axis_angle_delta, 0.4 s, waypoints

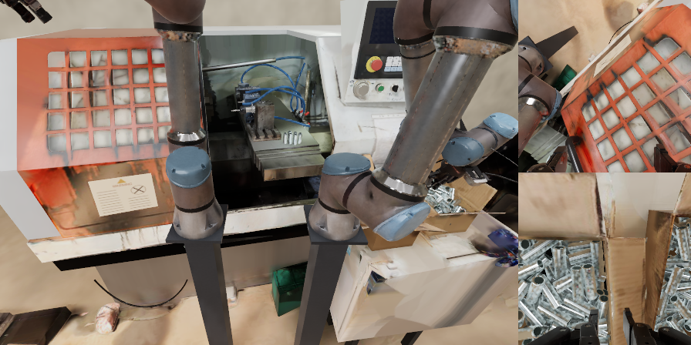R 174 -604 195, 37 6 -93, -17 99 -1, 28. L 121 545 713, 41 -26 -87, 53 85 0, 88. Camera -564 13 732, 84 1 -55, 1 -100 0

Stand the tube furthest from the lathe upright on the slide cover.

right position: 2.2 11.0 0.3; rotation: 0.33 -0.93 0.13 1.9; gripper: 2.8
left position: 0.0 0.0 0.0; rotation: 0.06 -0.69 -0.72 0.1
